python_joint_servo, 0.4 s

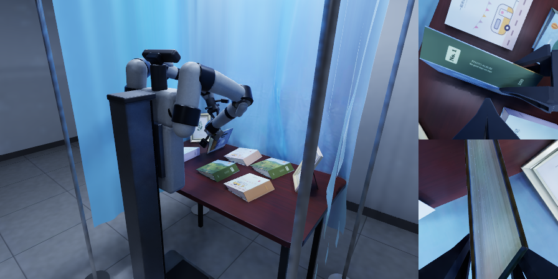R joints -72 8 -104 -87 -54 35 -30, 495 122 128, 76 35 -56, -8 89 44, 34. L joints -87 30 -88 -58 53 26 -61, 533 152 213, 1 -41 -91, -92 -36 15, 0. Camera -636 -760 626, 72 60 -34, 64 -77 0
right.servo_j([-1.248, 0.147, -1.814, -1.522, -0.946, 0.614, -0.528])
right.gripper.move(0.034)
left.servo_j([-1.515, 0.525, -1.543, -1.011, 0.920, 0.455, -1.068])
left.gripper.move(0.000)

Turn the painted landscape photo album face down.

right.servo_j([-1.046, 0.189, -1.711, -1.467, -0.937, 0.599, -0.243])
right.gripper.move(0.020)
left.servo_j([-1.474, 0.733, -1.586, -1.107, 0.915, 0.200, -0.943])
